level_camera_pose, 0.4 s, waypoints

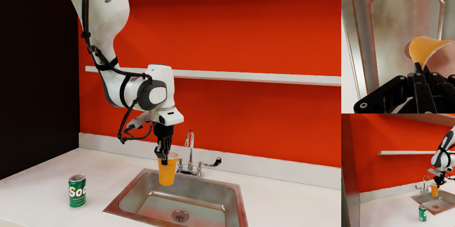R -8 275 637, 7 98 17, 28 -19 94, 5. Camera 437, 1 15 99, 100 -5 0
R498569409507598517528481594005

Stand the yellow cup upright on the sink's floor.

R521590406504599517526483595000
